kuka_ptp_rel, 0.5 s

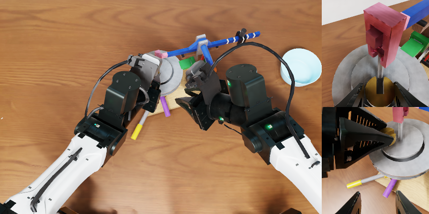R joints 28 75 52 -16 -25 -6, 302 -16 208, 43 69 -58, 76 -63 -19, 31. L joints -29 79 43 6 -1 -2, 369 60 187, 78 -39 -49, -45 -89 0, 28. Camera 35 35 898, 33 1 -94, 1 -100 0

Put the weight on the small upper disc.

R: GRIP(30.1)
L: PTP_REL {A1 0.17, A2 0.70, A3 0.07, A4 0.66, A5 0.14, A6 0.04}
L: GRIP(0.0)
